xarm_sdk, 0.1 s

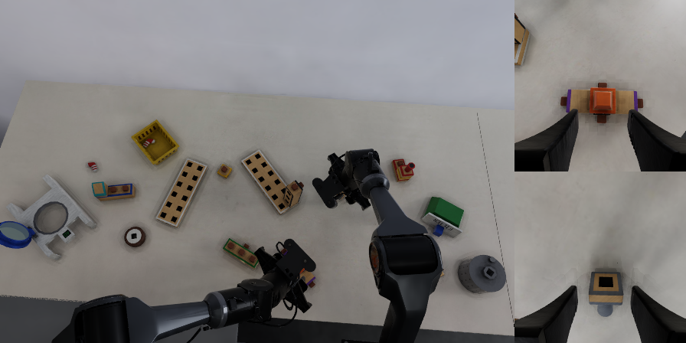R 423 -256 30, 3 -6 -100, 85 53 -1, 55. L 193 -117 82, 36 -37 -85, -73 -68 -1, 49. Camera 71 -36 966, 39 2 -92, 6 -100 0
right.set_servo_cartesian([423.2, -256.1, 30.2, -179.5, 4.0, 121.7])
right.set_gripper_position(468)
left.set_servo_cartesian([192.8, -116.7, 82.2, -179.4, -31.3, -47.1])
left.set_gripper_position(418)

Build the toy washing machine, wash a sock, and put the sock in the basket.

right.set_servo_cartesian([422.5, -256.8, 20.6, -179.8, 4.2, 121.7])
right.set_gripper_position(476)
left.set_servo_cartesian([192.8, -116.8, 82.0, -179.4, -31.4, -47.1])
left.set_gripper_position(425)
